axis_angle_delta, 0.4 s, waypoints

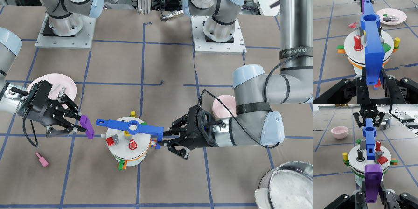R 585 -172 169, 10 81 -57, 99 -12 0, 26. L 619 70 151, -13 -79 -60, -98 17 -1, 27. Camera 876 14 801, -50 5 -86, 1 100 5

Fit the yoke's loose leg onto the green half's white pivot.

right position: 0.1 0.0 0.0; gripper: 0.0
left position: 0.0 -0.8 0.0; rotation: -0.35 0.12 0.93 0.3; gripper: 0.0
